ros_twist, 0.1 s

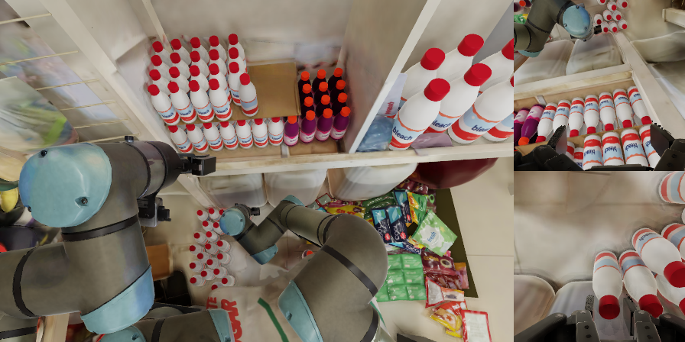R 417 267 129, 33 5 -94, -17 98 -1, 34. L 374 308 738, 48 0 -88, 1 100 1, 87. Camera 167 103 1252, 35 11 -93, 12 -99 -7

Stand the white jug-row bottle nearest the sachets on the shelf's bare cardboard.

right_twist: {linear: {x: 0.000, y: 0.000, z: 0.000}, angular: {x: 0.07, y: -0.03, z: -0.05}}
right_gripper: {position: 0.000}
left_twist: {linear: {x: 0.000, y: 0.000, z: 0.000}, angular: {x: 0.00, y: 0.00, z: 0.00}}
left_gripper: {position: 0.087}
